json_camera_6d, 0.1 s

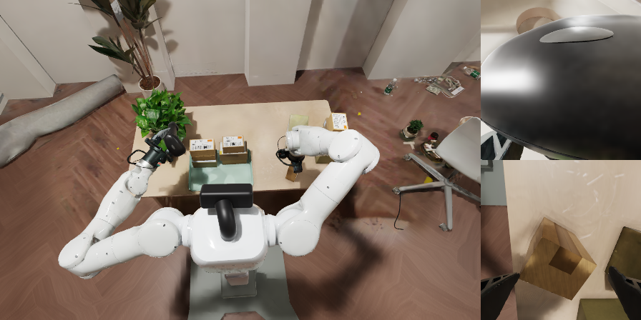R 272 11 1265, 13 40 91, -8 -91 41, 81. L -295 -110 1112, 53 -79 31, 51 59 62, 50. Camera 1256, -2 -49 -87
{"right": {"position": [0.272, 0.011, 1.265], "rotation": [-0.988, 0.127, 0.085, -0.082, -0.910, 0.407], "gripper": 0.081}, "left": {"position": [-0.295, -0.110, 1.112], "rotation": [0.678, 0.171, -0.715, 0.511, 0.590, 0.625], "gripper": 0.050}}

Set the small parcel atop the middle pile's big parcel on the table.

{"right": {"position": [0.280, 0.015, 1.257], "rotation": [-0.918, 0.386, -0.088, -0.395, -0.874, 0.285], "gripper": 0.082}, "left": {"position": [-0.295, -0.110, 1.111], "rotation": [0.677, 0.170, -0.716, 0.512, 0.590, 0.624], "gripper": 0.005}}
